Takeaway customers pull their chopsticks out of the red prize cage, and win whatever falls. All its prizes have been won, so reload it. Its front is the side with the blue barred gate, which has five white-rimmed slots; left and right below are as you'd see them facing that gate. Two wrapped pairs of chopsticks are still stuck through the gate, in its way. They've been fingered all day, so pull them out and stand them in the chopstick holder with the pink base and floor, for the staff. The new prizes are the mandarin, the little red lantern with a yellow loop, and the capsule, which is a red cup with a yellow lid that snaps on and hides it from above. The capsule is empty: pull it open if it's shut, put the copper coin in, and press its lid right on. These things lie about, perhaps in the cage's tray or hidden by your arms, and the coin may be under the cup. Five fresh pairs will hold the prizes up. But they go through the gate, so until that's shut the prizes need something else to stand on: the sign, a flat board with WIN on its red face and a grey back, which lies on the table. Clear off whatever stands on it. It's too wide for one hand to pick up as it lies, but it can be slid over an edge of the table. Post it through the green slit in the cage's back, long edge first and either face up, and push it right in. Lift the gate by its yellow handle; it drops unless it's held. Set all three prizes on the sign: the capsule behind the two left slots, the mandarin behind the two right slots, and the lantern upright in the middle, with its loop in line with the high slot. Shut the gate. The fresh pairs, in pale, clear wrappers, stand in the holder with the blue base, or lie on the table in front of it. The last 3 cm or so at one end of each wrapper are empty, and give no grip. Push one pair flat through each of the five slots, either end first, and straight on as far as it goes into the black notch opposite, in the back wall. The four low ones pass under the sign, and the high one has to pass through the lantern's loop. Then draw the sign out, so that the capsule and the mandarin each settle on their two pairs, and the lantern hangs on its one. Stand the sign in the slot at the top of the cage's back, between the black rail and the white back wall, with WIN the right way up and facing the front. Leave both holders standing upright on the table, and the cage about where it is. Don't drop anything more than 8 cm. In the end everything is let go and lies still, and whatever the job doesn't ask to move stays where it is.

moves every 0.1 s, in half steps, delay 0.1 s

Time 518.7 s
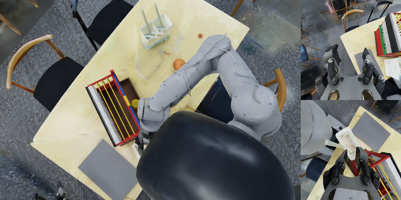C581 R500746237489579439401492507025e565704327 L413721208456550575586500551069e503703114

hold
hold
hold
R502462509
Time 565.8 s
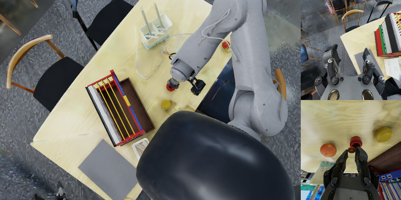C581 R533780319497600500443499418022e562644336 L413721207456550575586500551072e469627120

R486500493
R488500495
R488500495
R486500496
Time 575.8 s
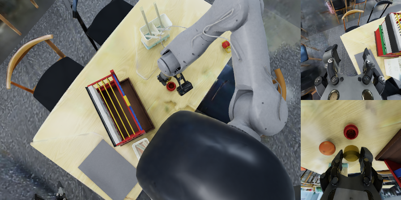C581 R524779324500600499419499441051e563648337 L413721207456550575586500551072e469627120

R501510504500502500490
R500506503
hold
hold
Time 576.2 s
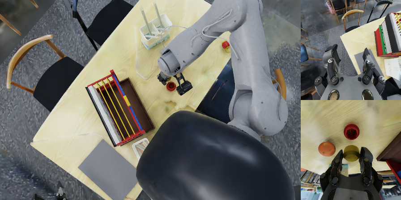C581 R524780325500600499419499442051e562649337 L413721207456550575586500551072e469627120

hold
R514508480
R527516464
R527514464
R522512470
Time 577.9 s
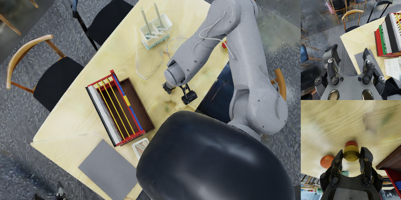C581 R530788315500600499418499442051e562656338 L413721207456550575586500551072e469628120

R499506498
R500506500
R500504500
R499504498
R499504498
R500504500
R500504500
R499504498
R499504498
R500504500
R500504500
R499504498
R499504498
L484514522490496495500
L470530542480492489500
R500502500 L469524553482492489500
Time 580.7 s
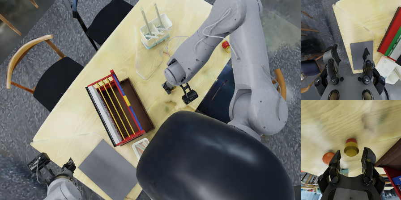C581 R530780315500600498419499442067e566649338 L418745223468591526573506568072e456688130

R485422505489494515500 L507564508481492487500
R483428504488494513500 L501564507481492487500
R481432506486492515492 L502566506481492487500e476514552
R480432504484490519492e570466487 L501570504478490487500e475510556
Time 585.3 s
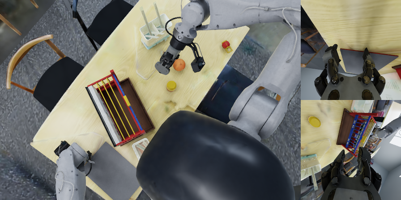C581 R515722316462574445458433439040e604634329 L428794220492598484564517575072e446697160

L563506453
L566504454
L551506464
L533506474
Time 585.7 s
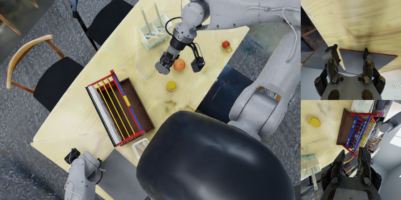C581 R515722316462574445458433439040e604634329 L438794213492598484564517575072e448696153

L517504486
L509504489
L499498498
L490492504
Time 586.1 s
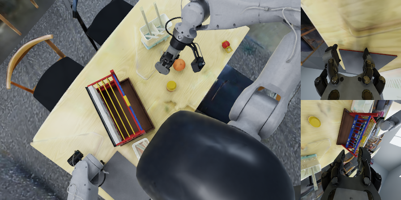C581 R515722316462574445458433439040e604634329 L440794212492598484564517575072e448695151

L487460506
L490428506
L513448497513490502495
L536482487525480502495
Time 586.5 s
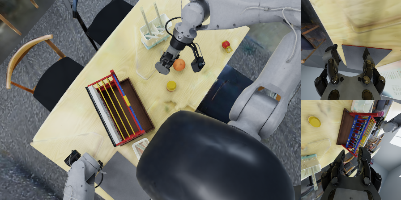C581 R515722316462574445458433439040e604634329 L438784213492599487562515577071e448692147

L560502472528478499494
L560502472528478499500
L560500472530478498495
L560502469530476498500
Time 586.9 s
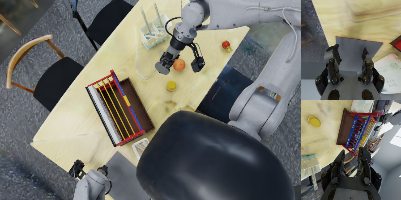C581 R515722316462574445458433439040e604634329 L450784209492599508549497587065e456690131

L560502469527476498494
L563502469527478498500
L560502469527478498495e550466441
L561504466527478498500e542460450
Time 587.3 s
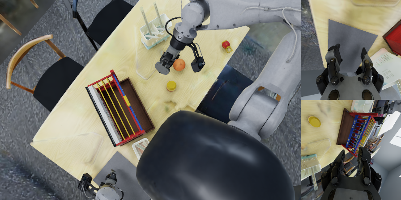C581 R515722316462574445458433439040e604634329 L460783206489595529534476591058e466684118

L562504468527476498495
L565504465524476497500
L563504466524478497494
L562504468527480498500
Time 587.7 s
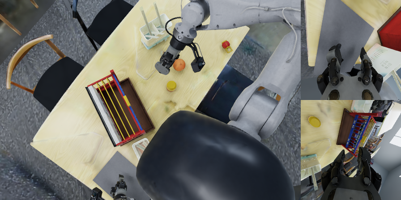C581 R515722316462574445458433439040e604634329 L471783202482587547519456588053e471678112

L563506466527478498495
L564508463524478497500
L565506468524478497495
L562506470527478498500
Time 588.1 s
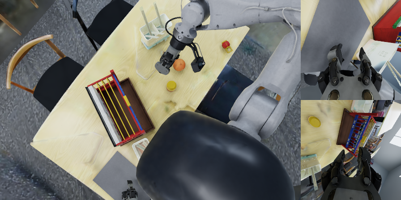C581 R515722316462574445458433439040e604634329 L481782197474575561506438579047e477677109

L562506470527478498494
L560506469526478499500
L562504470527478498495
L560506472527478498500
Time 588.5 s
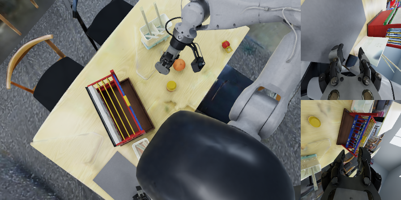C581 R515722316462574445458433439040e604634329 L492782193463560571494422563041e488683107

L559506470527478498495
L559504473528476499500
L559506473527476500494e592534505
L560506474526478499500
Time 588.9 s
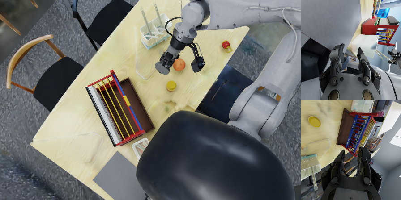C581 R515722316462574445458433439040e604634329 L503781188451544576485411542035e502690107

L553520473523480499500
L544530478521482500500
L529526488513490499500
L510528496503496500506
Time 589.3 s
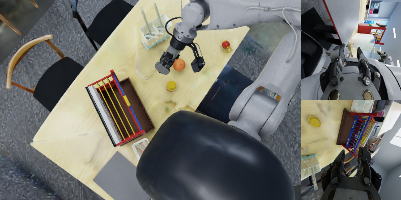C581 R515722316462574445458433439040e604634329 L512785184443533575480406527033e516697111

L499530498500500500506
L498530501
L498524501
L501518502
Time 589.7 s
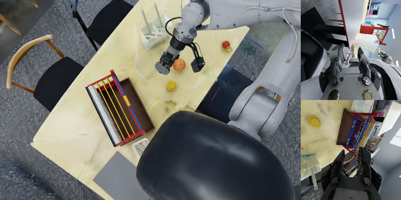C581 R515722316462574445458433439040e604634329 L512791184443533575480406527038e518701114

L500516500
L500514500e489518512
L498512501e488518510
L500512503
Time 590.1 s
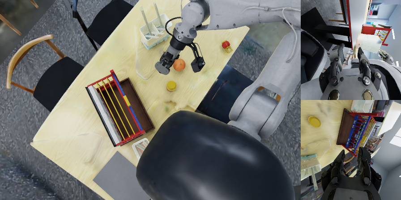C581 R515722316462574445458433439040e604634329 L512793184443533575480406526038e518703115

L500514500
L500508500
hold
hold
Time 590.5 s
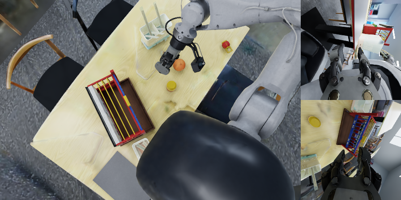C581 R515722316462574445458433439040e604634329 L512795184443533575480406527038e517705117

hold
L486500517
L475500529
L471498533
L479500521
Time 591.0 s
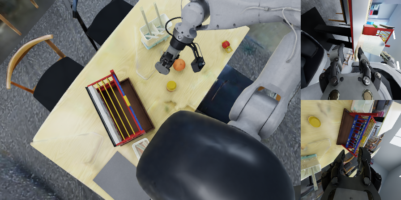C581 R515722316462574445458433439040e604634329 L508795188443533575480406527038e516705117

L484500519
L488500516
L488498516
L489498512
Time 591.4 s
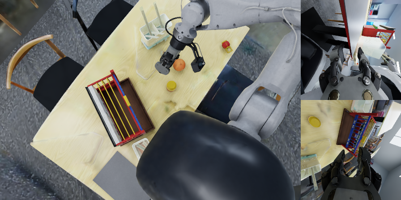C581 R515722316462574445458433439040e604634329 L506795191443533575480406526038e514706117

L491500511
L492500509
L492500509
L492500509
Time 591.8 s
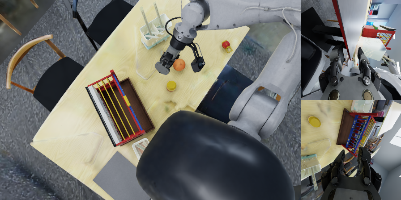C581 R515722316462574445458433439040e604634329 L504795193443533575480406526038e513706117

L495500507
L497500503500500503462
L500500500498500501462
L500500500500500500475e491504502
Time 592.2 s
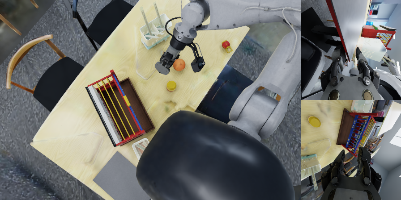C581 R515722316462574445458433439040e604634329 L504795194442533575481405526012e513707117

L499502498500500500490e491504502
L499502498498500501490
L500502497498500501490
hold
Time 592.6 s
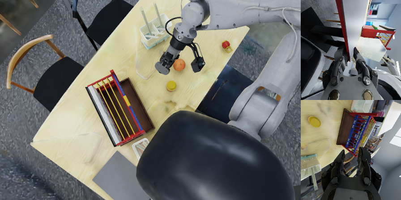C581 R515722316462574445458433439040e604634329 L503795194442532575481405526011e512707118

hold
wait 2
R479492481500502500500 L500484497501500502490
R456486461500506503500 L499466496503500503490
R447482451500508503500 L498456494505500503490
